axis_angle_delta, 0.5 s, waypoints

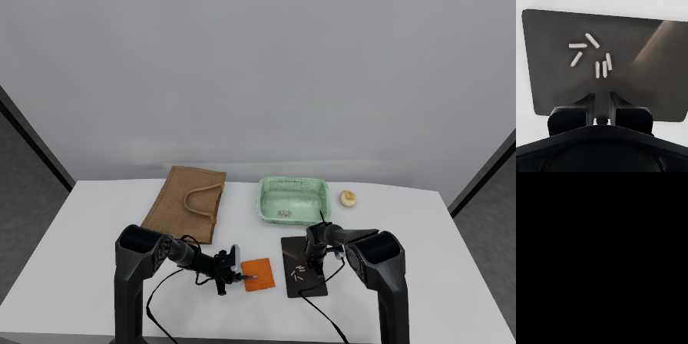R 333 -169 47, 1 1 -100, 99 16 2, 15. L 281 92 39, 8 -60 -79, 99 10 2, 13. Camera -89 -12 989, 67 4 -74, 4 -100 -2

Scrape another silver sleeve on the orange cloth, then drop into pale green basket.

right position: -0.6 0.0 -0.6; rotation: -0.33 0.92 0.21 1.5; gripper: 1.5
left position: 0.0 0.0 0.0; rotation: -0.25 -0.95 0.20 0.7; gripper: 0.0
